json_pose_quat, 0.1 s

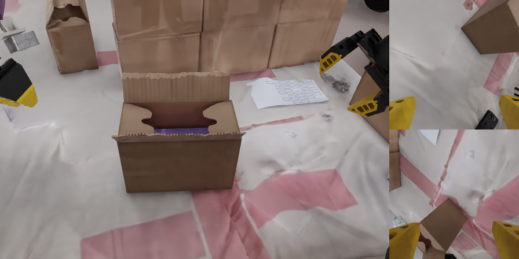R 298 -271 188, 30 44 -85, -61 -59 -52, 74. L 278 280 162, 0 -58 -82, -58 -66 47, 86. Camera -150 0 495, 74 -3 -68, -1 -100 3
{"right": {"position": [0.298, -0.271, 0.188], "rotation": [0.270, -0.891, 0.361, -0.060], "gripper": 0.074}, "left": {"position": [0.278, 0.280, 0.162], "rotation": [0.289, 0.907, -0.291, 0.093], "gripper": 0.086}}

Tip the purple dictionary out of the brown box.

{"right": {"position": [0.298, -0.232, 0.160], "rotation": [0.338, -0.817, 0.465, 0.039], "gripper": 0.067}, "left": {"position": [0.271, 0.243, 0.144], "rotation": [0.415, 0.832, -0.348, 0.117], "gripper": 0.080}}
